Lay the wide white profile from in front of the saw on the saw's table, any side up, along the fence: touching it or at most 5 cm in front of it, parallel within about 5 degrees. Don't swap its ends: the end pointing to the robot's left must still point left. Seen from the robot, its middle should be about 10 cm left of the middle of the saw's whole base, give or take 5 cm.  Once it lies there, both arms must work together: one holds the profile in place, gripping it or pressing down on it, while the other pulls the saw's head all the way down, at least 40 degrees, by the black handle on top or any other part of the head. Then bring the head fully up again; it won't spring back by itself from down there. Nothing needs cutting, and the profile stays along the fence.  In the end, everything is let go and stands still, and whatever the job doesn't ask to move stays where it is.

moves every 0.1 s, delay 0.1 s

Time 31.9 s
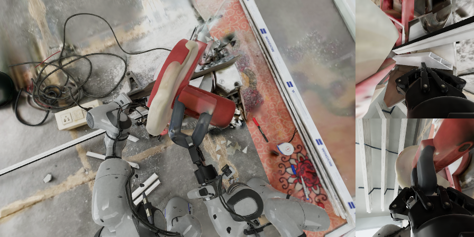C584 R513660249463522590528595489054e600636106 L456728303548577542413547515000e467623179

R486531493501496492490 L504526505
R487530493501496492490 L504526505
R487529494501496492490 L504526505
R487529494501496493490 L504526505
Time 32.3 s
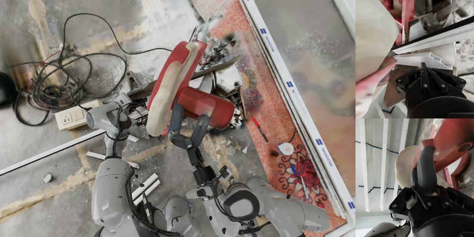C584 R512663248464520591530595491054e598640104 L456728303548577542413547515000e467623179

R487528495501496493490 L504526505
R488525496500496493490 L504526505
R488523497500496493490 L504526505
R488522497499496494490 L504526504
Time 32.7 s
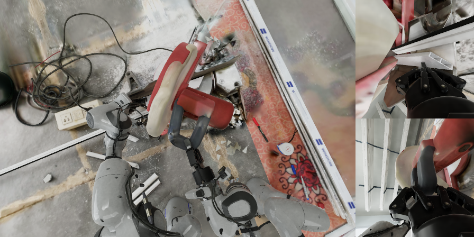C584 R512665247464519591531595493054e597643103 L456728303548577542413547515000e467623179

R488522497499496494490 L504526504
R488522497499496494490 L504526504
R488522497499496494490 L504526504
R488522497499496494490 L504526504
R488522497499496494490 L504526504
R492500506501496494490 L504526504
R496478515503497495490 L504526504
R497470519498497497490 L504526504
R499461523493497499490 L504526504
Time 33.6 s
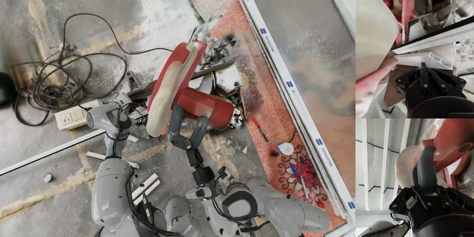C584 R512665247463519591531595493054e597642103 L456728303548577542413547515000e467623179

R503444533491498502490 L504526504
R507427542489499505490 L504526504
R506433539493500504490 L504526504
R508429544493501505490 L504526504
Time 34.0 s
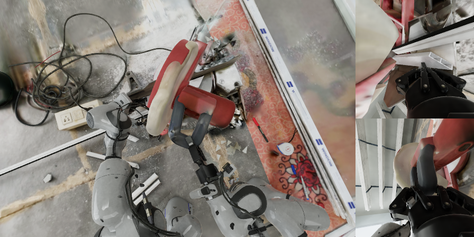C584 R513658250459527587529594484054e605628111 L456728303548577542413547515000e467623179

R509426548493502505490 L504526504
R507437543496502504490 L504526504
R510432549495503505490 L504526504
R507444542498503503490 L504526504
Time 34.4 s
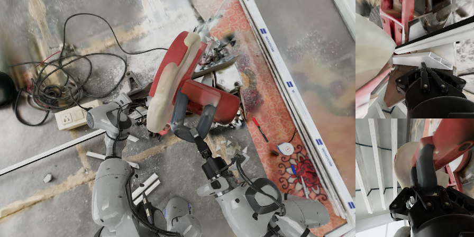C584 R516647256457533584525594475053e619614124 L456728303548577542413547515000e467623179

R509438549496503504490 L504526504
R512432556495503506490 L504526504
R510440551496502504490 L504526504
R512437556495502505490 L504526504
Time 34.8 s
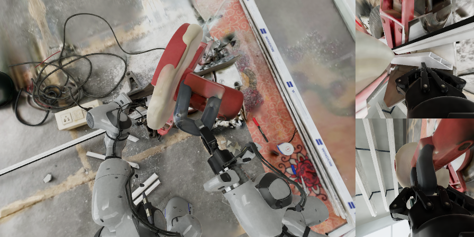C584 R519636263457537582519593468052e627609134 L456728303548577542413547515000e467623179

R514436561494501505490 L504526504
R510447553496501504490 L504526504
R512444558495501504490 L504526504
R514444562495501504490 L504526504
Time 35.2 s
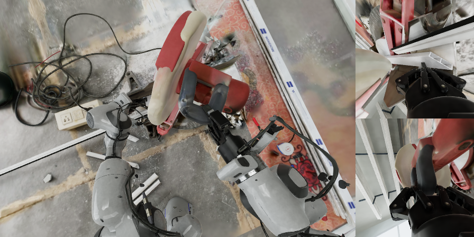C584 R523625272455541580513591460052e634605143 L456728303548577542413547515000e467623179

R510454554496500503490 L504526504
R512452559496501504490 L504526504
R514452564495501504490 L504526504
R517449570493501505490 L504526504
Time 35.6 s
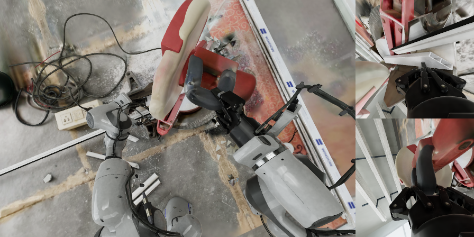C584 R527615281454545576507588453051e636604151 L456728303548577542413547515000e467623179

R512458560496501503490 L504526504
R514460564496501503490 L504526504
R514461566495501503490 L504526504
R515463567494500504490 L504526504
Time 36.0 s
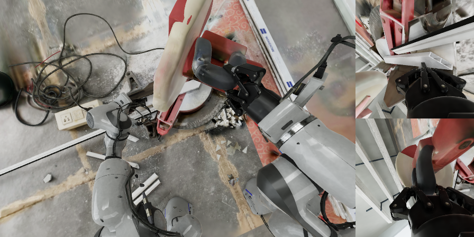C584 R533605293452549573500583444051e636603160 L456728303548577542413547515000e467623179

R515465568495501504490 L504526504
R512470562496501502490 L504526504
R510475559497501501490 L504526504
R508479554497501500490 L504526504
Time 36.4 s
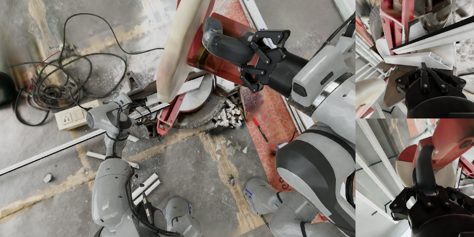C584 R539596307449552568494577437051e632602168 L456728303548577542413547515000e467623179

R506482550498500500490 L504526504
R501488540 L504526504
R499491535501500498490 L504526504
R497493531501499498490 L504526504
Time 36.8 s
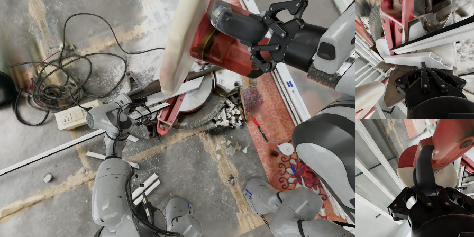C584 R544591316448553566489573433051e627602175 L456728303548577542413547515000e467623179

R496494528501498497490 L504526504
R495495527501498497490 L504526504
R494496524501498497490 L504526504
R493497523502498497490 L504526504
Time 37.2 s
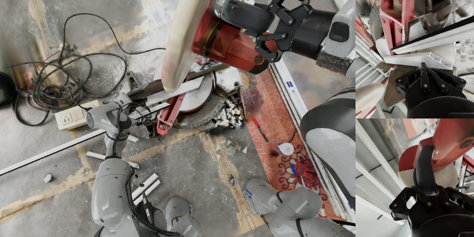C584 R546589321447554565488571431051e625603179 L456728303548577542413547515000e467623179

R493498522502498497490 L504526504
R492498521502498497490 L504526504
R492499520502498497490 L504526504
R491500518502498497490 L504526504
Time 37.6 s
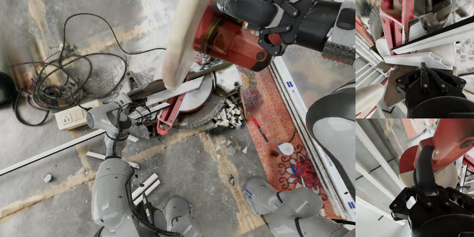C584 R547588324447555565487570430051e623603182 L456728303548577542413547515000e467623179

R489501515503498496490 L504526504
R488501513503497496490 L504526504
R488502511503497496490 L504526504
R487502511503497496490 L504526504
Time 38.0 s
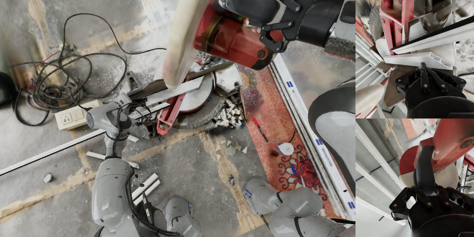C584 R548587325447555565486570430051e622604183 L456728303548577542413547515000e467623179

R487502511503497496490 L504526504
R487502511503497496490 L504526504
R487502511503497496490 L504526504
R488502510503497496537 L504515499
R488502510503497496537 L504503494
R489501509503497496537 L504491488
R491498507502498497531 L504478483
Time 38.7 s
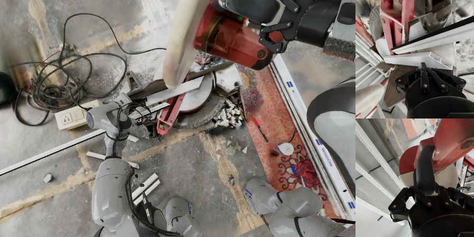C584 R547588325447555565488571430062e622604183 L456728303548577542413547515000e467623179

R501487498502499499522 L504466477
R508479489502499499514 L505454474502502498500
R518472478501499499505 L507446472502502498500
R525467469 L509443472502502498500
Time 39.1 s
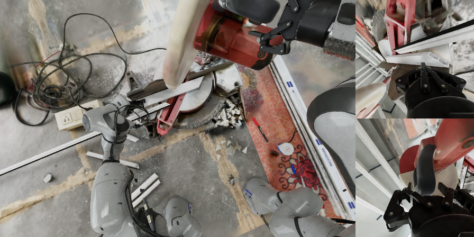C584 R547586324447555565489571431089e622604182 L454722300548577542413546516000e469620176

R528468467 L510446472501501497500
R527471468 L511450474501501497500
R518483479 L511464479501500497500
R509494490 L511477485501500497500
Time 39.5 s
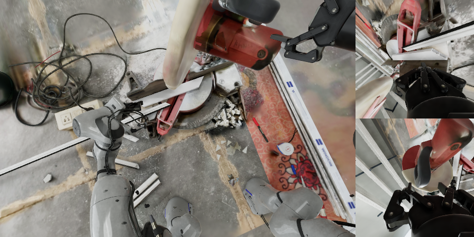C584 R555576314445554564490572431088e627602177 L454709294548577542412545517000e474614169

R503502499500502498500 L511486490501501496500
R501506503500503498500 L511491493501501496500
R501505504500503498500 L510491495501501496500
R501502504500503498500 L509491496501501496500
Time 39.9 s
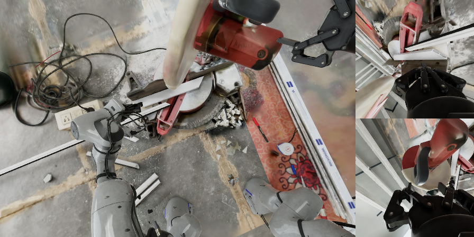C584 R556575312445555563491572431088e629602175 L454707292547577542412545516000e477612167

R502500504500503499500 L509490496501501496500
R502500504500503499500 L509490496501501496500
R502500504500503499500 L509490496501501496500
R502500504500503499500 L508490496501501496500
R502500504500503499500 L508489496501501496500
R502500503 L507490497501500497500
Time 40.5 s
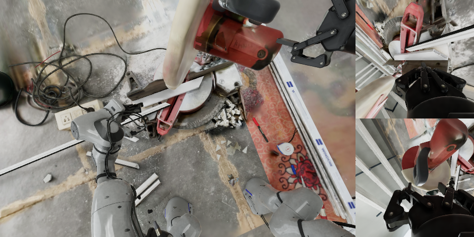C584 R556576312446555564491572431088e629602175 L455707291548577542413546516000e477612167

R501499503 L506490498
R500499503 L506491498
R500499503 L506491498
R500499503 L506492498
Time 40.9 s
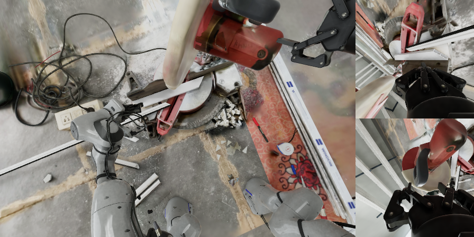C584 R556576312447555564491572431088e629602175 L455706291549577542413546516000e477612167

R499499502 L506492498
R499499502 L505493497
R499499502 L504494497
R499499502 L504495497
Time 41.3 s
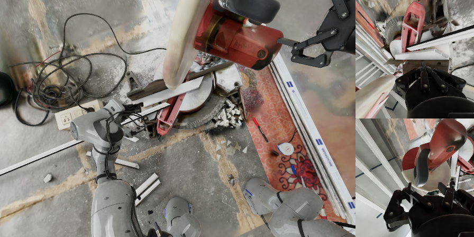C584 R557576312447555564491572431088e629602175 L455705291549576542413547516000e477612167

R499499502 L504495497
R499499502 L504495497
R499498502 L504495497
R500498502 L503496498
R500498502 L502498498
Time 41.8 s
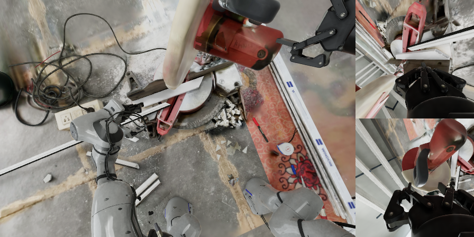C584 R556576313447556564491571431088e629602175 L456705291550576542414548516000e477611166

R500497502
R500497501
R499497501
R499498501
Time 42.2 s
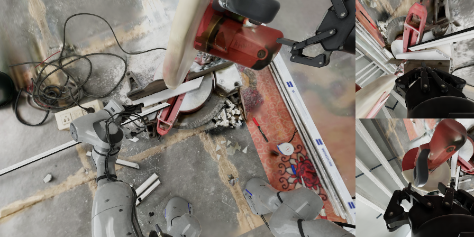C584 R556576313448556564491572431088e629602175 L456704291550576542414548516000e478611166

R499498501
R500498501 L500500501501501500540
R500498501 L500500501501501500540
R500497501 L500500501501501500540
R500498501 L500500501501501500540
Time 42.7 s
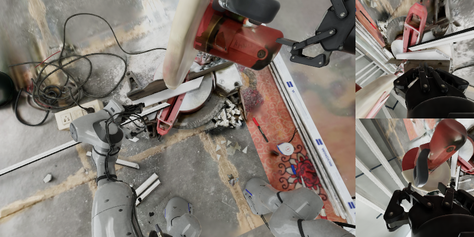C584 R556576313448556564491572431088e629602175 L456704290550575542414548516016e478611166

R500498501 L500500501501501501540
R500498501 L501500501501501501540
R500498501 L501500501501501500540
R500498501 L500500501500500500540
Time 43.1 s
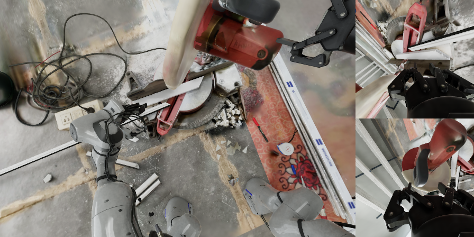C584 R556576313448556564491572431088e629602175 L456704291550575543414548517053e478611166

R500498501 L500500501500500500531
R500498501 L500501501500500500522
R500498501 L500501501500500500513
hold
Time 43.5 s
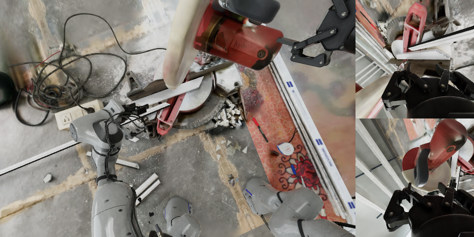C584 R556576313448555565490572431088e629602175 L456704291550575543414548517087e478611166

hold
hold
hold
hold
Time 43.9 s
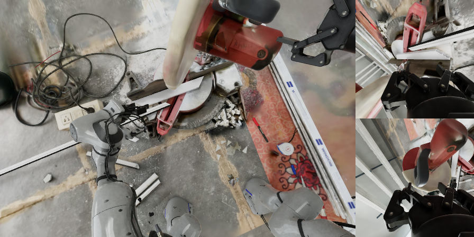C584 R556575313448555565490572431088e629602175 L456704291550575543414548517089e478611166

hold
hold
hold
hold
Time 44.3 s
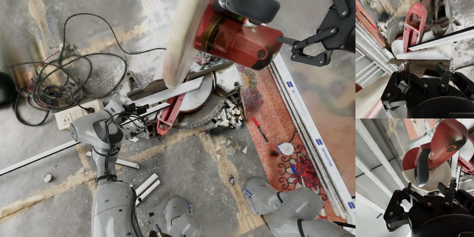C584 R556576313448555565490572431088e629602176 L456704291550575543414548517089e478611166

hold
hold
hold
hold
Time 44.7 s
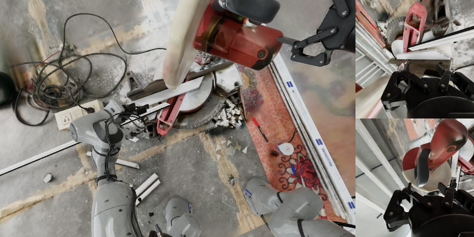C584 R556576313448555565490572431088e629602176 L456704291550575543414548517089e478611166

done
